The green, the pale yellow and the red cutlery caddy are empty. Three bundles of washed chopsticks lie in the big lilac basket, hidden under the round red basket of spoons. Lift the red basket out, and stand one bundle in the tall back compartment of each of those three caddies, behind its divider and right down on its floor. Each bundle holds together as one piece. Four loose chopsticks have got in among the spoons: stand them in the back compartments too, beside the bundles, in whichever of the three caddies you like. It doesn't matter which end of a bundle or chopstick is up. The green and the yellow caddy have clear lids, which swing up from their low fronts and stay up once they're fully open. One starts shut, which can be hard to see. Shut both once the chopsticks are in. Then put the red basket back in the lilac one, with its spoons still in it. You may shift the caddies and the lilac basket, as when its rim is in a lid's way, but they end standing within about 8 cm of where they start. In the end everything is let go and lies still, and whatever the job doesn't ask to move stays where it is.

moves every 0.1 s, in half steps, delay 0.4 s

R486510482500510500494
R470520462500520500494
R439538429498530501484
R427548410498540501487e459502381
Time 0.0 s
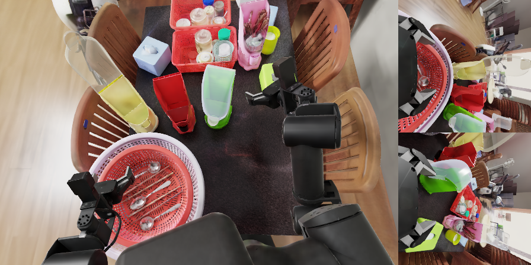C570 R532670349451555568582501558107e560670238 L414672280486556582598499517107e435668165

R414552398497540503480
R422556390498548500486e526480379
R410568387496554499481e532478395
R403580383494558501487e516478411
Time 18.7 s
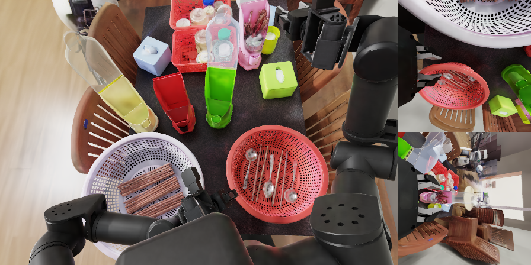C570 R549619375487542590599500515053e584642277 L507693257547584525574446541042e398643233

L418482550516550520509
L417486554516550520506e465422500
L417496552514548520507e479440503
L418504548514548520500
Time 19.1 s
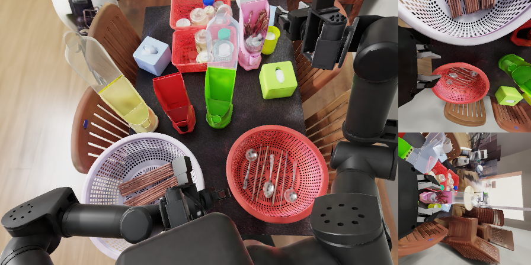C570 R549619375487542590599500515053e584642277 L496683259547587515586451515050e388629234

L419516546514550520505
L419526544514550520500
L420540542511550521500
L422548541511550521500
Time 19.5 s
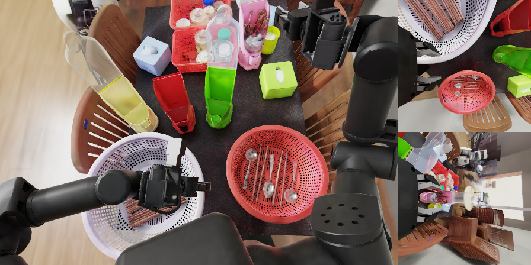C570 R549619375487542590599500515053e584642277 L480682267539592507590464476058e382615236

L423552539512550519500e517512516
L423554537510550519500e512520509
L430556534508550518500
L430556532510550519500
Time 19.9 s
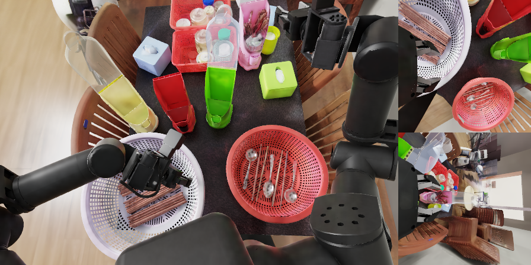C570 R549619375487542590599500515053e584642277 L464691275527596503578480440061e384609240

L444564519506540516500
L458572510505530512500
L477566503502514507500
L489554495
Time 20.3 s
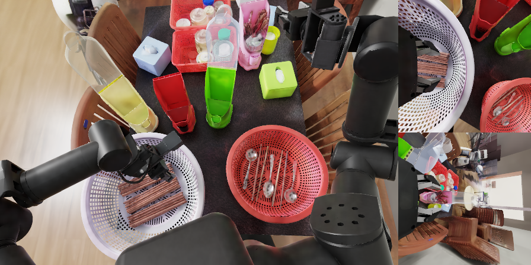C570 R549619375487542590599500515053e584642277 L448703284514599504551496414061e386611242

L499530498
L499510498
hold
hold
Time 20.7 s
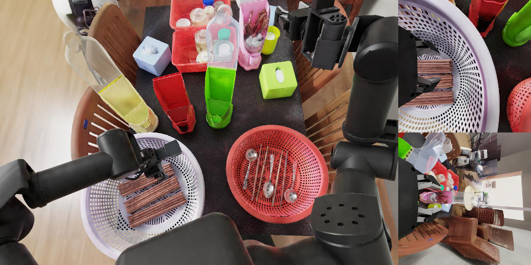C570 R549619375487542590599500515053e584642277 L443715285509599505540500408061e387613243

hold
L504524507500496500500
L507552512500490500500
L509558506498492500500
L506552501
L504548501
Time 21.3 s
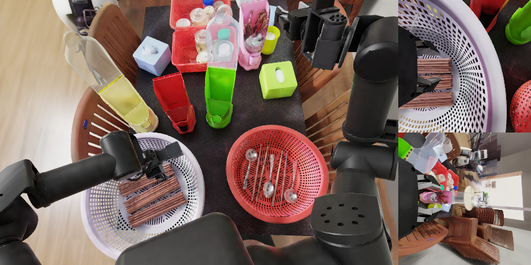C570 R549619375487542590599500515053e584642277 L443718286509599505541501409061e389616243

L503548497
L503526495498500500491
L502506492500500500491e498512491
L501500496500500500460e496508491
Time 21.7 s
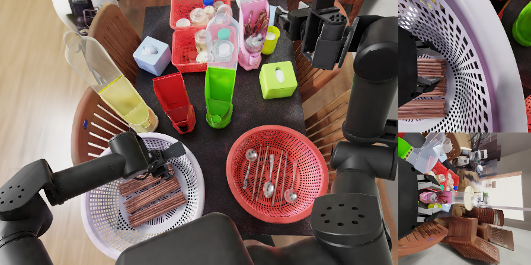C570 R549619375487542590599500515053e584642277 L444729287509599505544500410061e392621245

L501500496498498500460
L501500496498500500460
L501502496498500500460
L499502496498500500460
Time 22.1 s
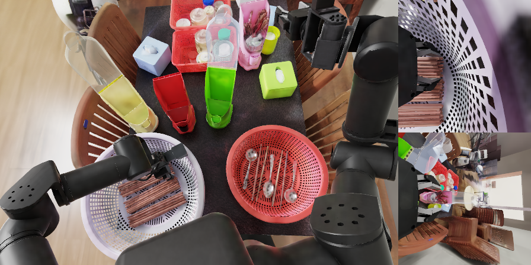C570 R549619375487542590599500515053e584642277 L444732287509599505544501410056e394624245

L499486496501500494490
L499470496504500491490
L498442501508498485490
L500420508513496479490
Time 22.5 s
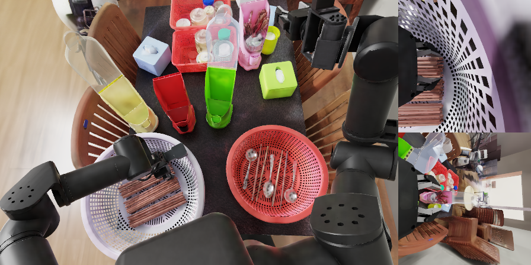C570 R549619375487542590599500515053e584642277 L444732287509599505544500410055e392624243

L492408523517486480490
L490406531519478480490
L490400543523472481490
L486398548523466483490e464496438
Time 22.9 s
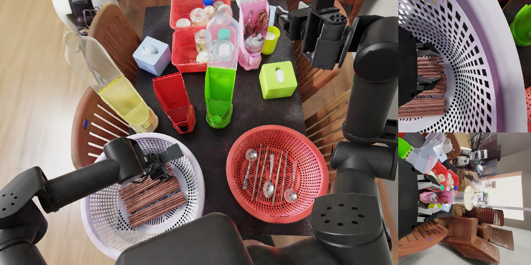C570 R549619375487542590599500515053e584642277 L444722286520598510545500411054e386620237

L488396550525464483490e471502441
L489400547525464481490
L487400546523464481490
L484398548523462481490
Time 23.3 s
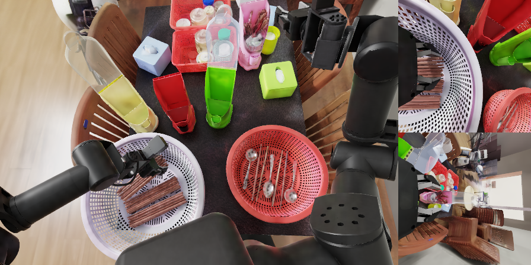C570 R549619375487542590599500515053e584642277 L441703293528592528563505422054e377615226

L486398548525464483490
L485400546523464483490
L485400544523464481490
L485400544525464483490e495508478
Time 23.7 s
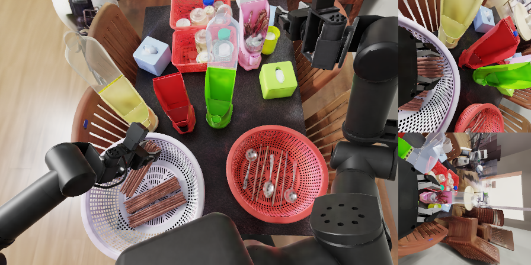C570 R549619375487542590599500515053e584642277 L439684303528582551583506444054e372614217

L489420534519472488490e499512487
L496438526513480489490
L497468512508490494490
L501486504
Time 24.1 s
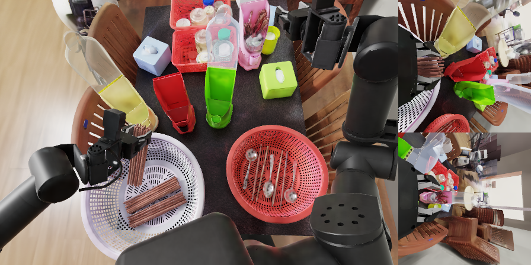C570 R549619375487542590599500515053e584642277 L435664312520569570595503469054e370613212

hold
L501494502
L501494502
L500494500
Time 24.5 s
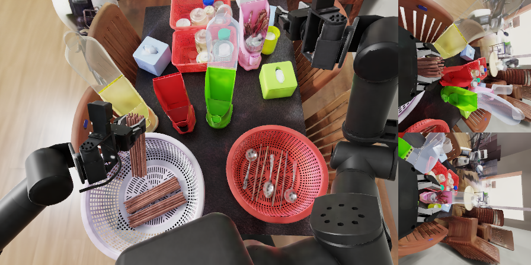C570 R549619375487542590599500515053e584642277 L434657315517564575598500478054e370614211

L500496500
hold
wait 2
L515486508508494500490
L531472516516488500490
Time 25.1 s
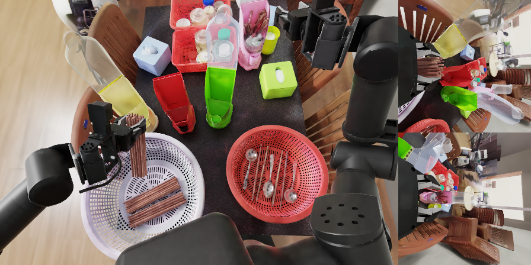C570 R549619375487542590599500515053e584642277 L434656315517563576598500478054e370615211

L560458523527480498490
L573446528533472500490
L586446525533472498490
L586446527535472498490
L579454532535474498490e586572579
L571460538533476500490e594570568
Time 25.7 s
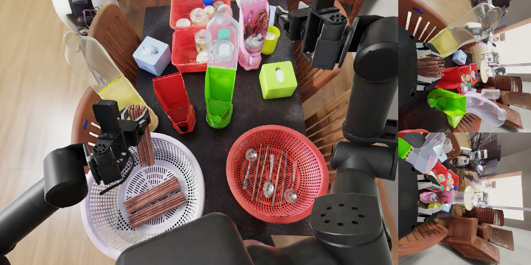C570 R549619375487542590599500515053e584642277 L442646321502547588600504496054e376621219

L547478553529480499490
L529490565529486501490
L503514579524492504490
L491528588519498505490e546538505
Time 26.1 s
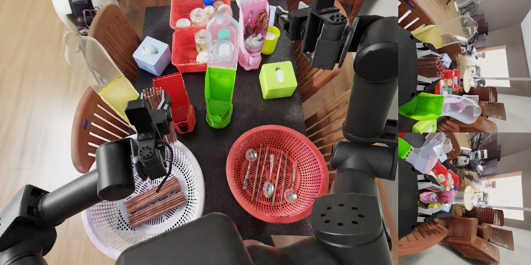C570 R549619375487542590599500515053e584642277 L457634328483521596598503517054e390633234

L476538589517496506490e545538501
L475544585516496504490
L482554555512498503490
L489566526
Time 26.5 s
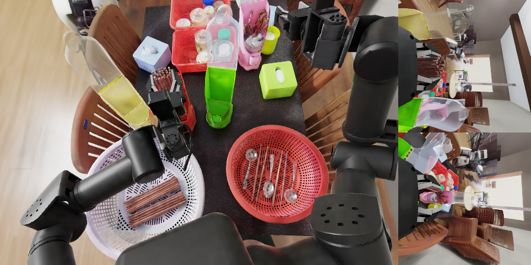C570 R549619375487542590599500515053e584642277 L460633344478500598598500522054e402640241

L501578506
L502578500
L503590497
L503596497496500501490
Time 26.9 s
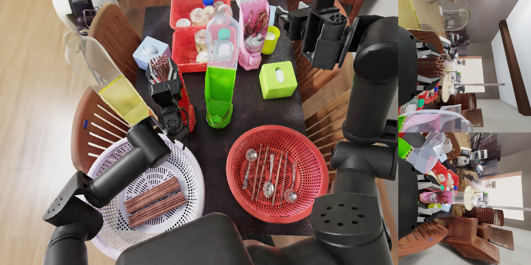C570 R549619375487542590599500515053e584642277 L456642356476491597597499524054e409646241

L503602497494500501490
L502598499e547534483
L502584499496498501490e545530486
L499570498494498499490
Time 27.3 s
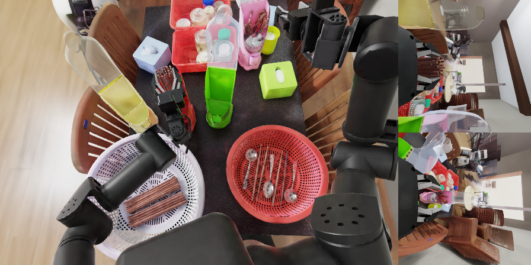C570 R549619375487542590599500515053e584642277 L456658356476492597597499524054e415651238

L500544500
L498530500
L500514500
L502506500
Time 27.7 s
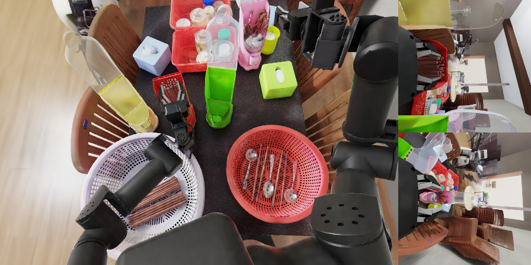C570 R549619375487542590599500515053e584642277 L456674356476494597597500524054e422656236

hold
hold
hold
hold
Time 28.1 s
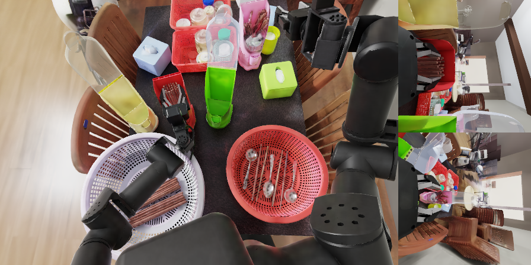C570 R549619375487542590599500515053e584642277 L456678356476495597597500524054e424657236

L502500500498500500514
L500500500498500500506
hold
hold
hold
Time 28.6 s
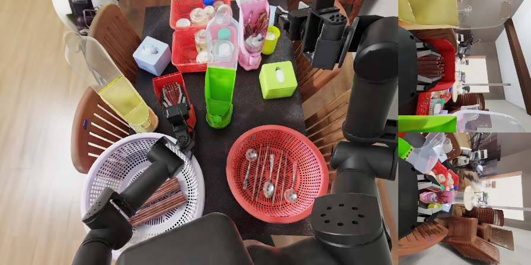C570 R549619375487542590599500515053e584642277 L456678356476495597597500524054e425657236

hold
L502494482
L509486465
L516478442498502501500
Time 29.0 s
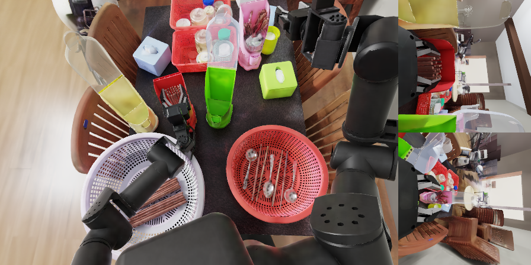C570 R549619375487542590599500515053e584642277 L456678356476495597597500524059e424657236

L522472425495506503500
L516482419484516508500
L509496422472524514500
L498502425465528516500
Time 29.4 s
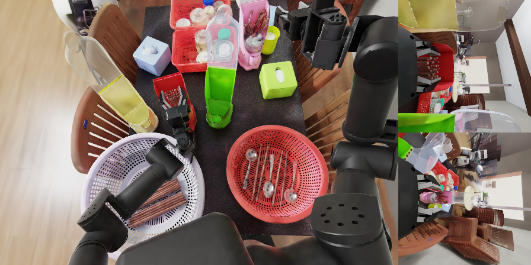C570 R549619375487542590599500515053e584642277 L457675349475496597597500525059e417656232

L500502426461532517500e411454460
L495504427460532521500e422450464
L491502428460530519500
L490506430460530519500
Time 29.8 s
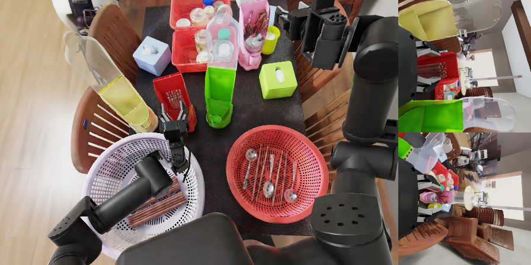C570 R549619375487542590599500515053e584642277 L458675334489514598599512509059e401652225

L490510430460532519500
L490516432460532521500
L488520433462530521500
L490526434462530520500
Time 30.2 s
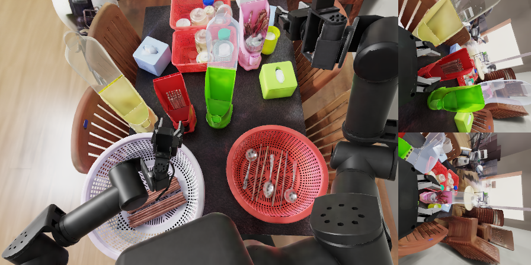C570 R549619375487542590599500515053e584642277 L457679318507545589595525481059e386641219

L488536431460530519500
L488542431460532521500e503484523
L488546431460532521500e511492530
L492548432458530521500
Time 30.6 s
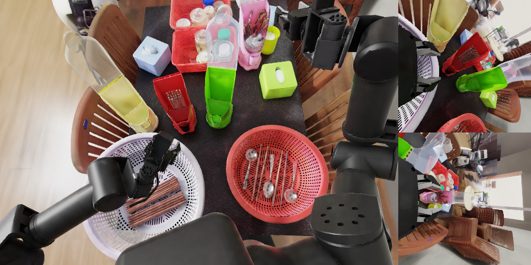C570 R549619375487542590599500515053e584642277 L455685302517571568583527451059e380631220

L490550432458530521500
L490552434460530519500
L487552435462528521500
L491560446469522517500e527480550
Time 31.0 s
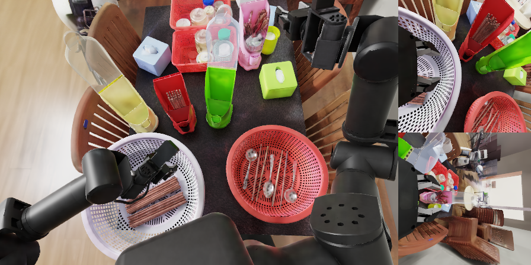C570 R549619375487542590599500515053e584642277 L453694288518589542567520429059e380628225

L493570461476518513500e524482543
L487564478487510509500
L496552493495502503500
L499530498
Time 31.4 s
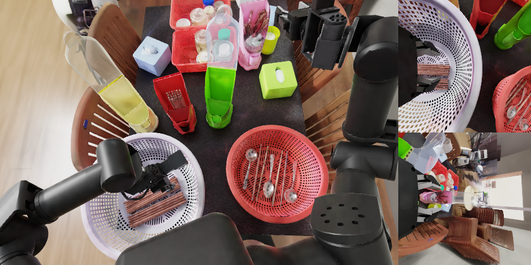C570 R549619375487542590599500515053e584642277 L452706273510599509547503412059e386626234

L501512496e503496505
Le501492506
hold
hold
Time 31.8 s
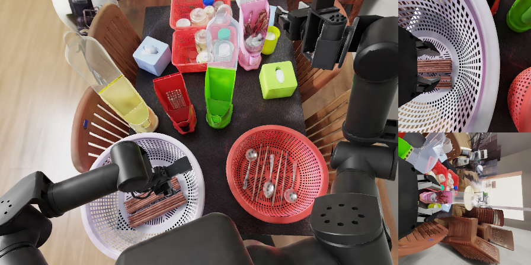C570 R549619375487542590599500515053e584642277 L450716270506600503544500410059e388625238

hold
hold
L502528507500496500500
L503554513502490500500
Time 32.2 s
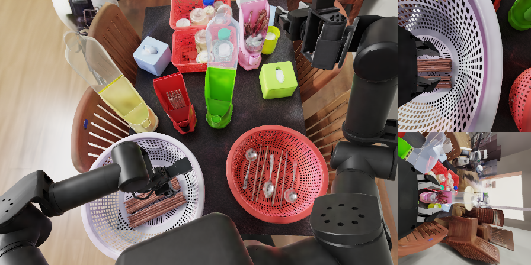C570 R549619375487542590599500515053e584642277 L450717270507600503544500410059e389625239

L502560507500492502500
L504554501
L504550501
L500550498
L501528494498500500490
L502506492498500500490
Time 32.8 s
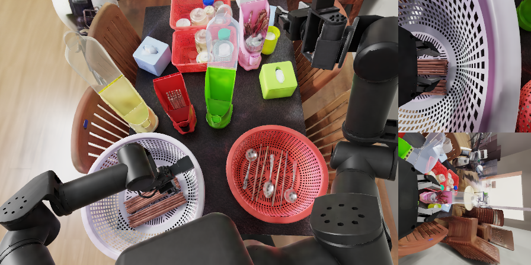C570 R549619375487542590599500515053e584642277 L451727273506600504548501412059e392629239

L500498498500500500460
L500498498500500500460
L502498499500500500460
L502498499500500500460
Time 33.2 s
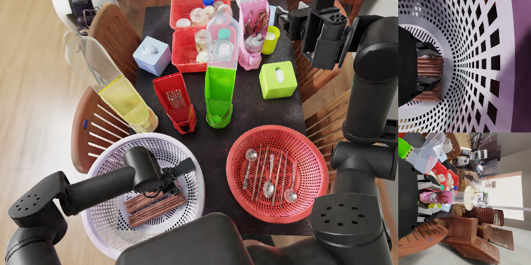C570 R549619375487542590599500515053e584642277 L451733273506600503548500412055e394632240

hold
L500482500503500495490
L500466500504500491490
L499438506510498484490
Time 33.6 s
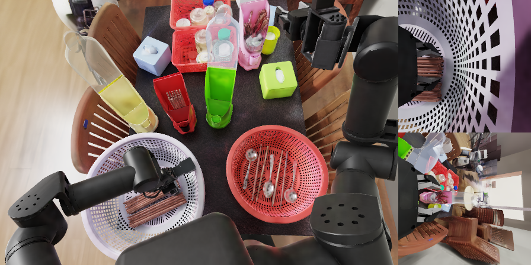C570 R549619375487542590599500515053e584642277 L451733272506600504548500412055e393631239

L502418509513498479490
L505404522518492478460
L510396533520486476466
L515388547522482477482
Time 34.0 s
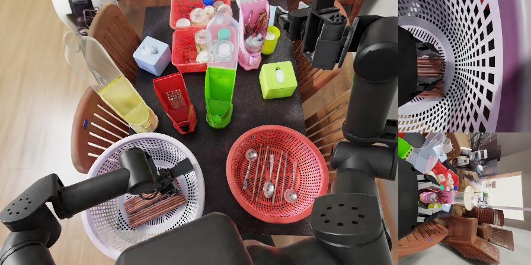C570 R549619375487542590599500515053e584642277 L451726272512599507548500412054e388628235

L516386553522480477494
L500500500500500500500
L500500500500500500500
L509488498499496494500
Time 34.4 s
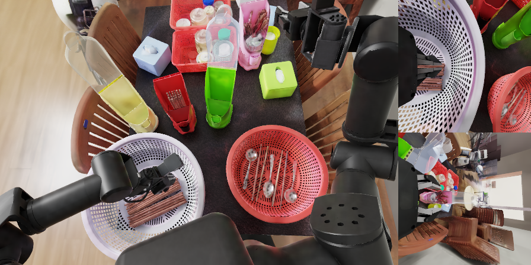C570 R549619375487542590599500515053e584642277 L453706277527594521556502417000e379622228

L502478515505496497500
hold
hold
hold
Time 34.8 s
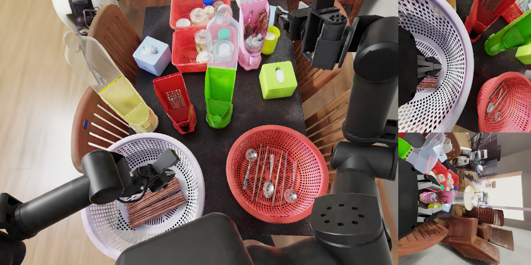C570 R549619375487542590599500515053e584642277 L455700280531592525559502419000e377620225

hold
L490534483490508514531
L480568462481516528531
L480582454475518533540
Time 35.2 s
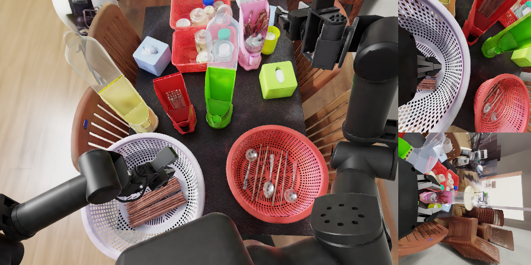C570 R549619375487542590599500515053e584642277 L455700280531592525559502420000e379621227

L480582454475518535537
L488550472485510521526
L499518487495502505512
L496504499
hold
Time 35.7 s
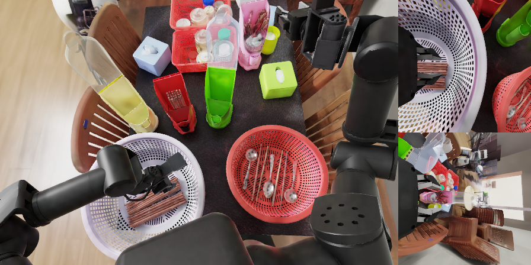C570 R549619375487542590599500515053e584642277 L451715272511599508549502413049e384623234

hold
hold
L500528502
L502554507500496500500
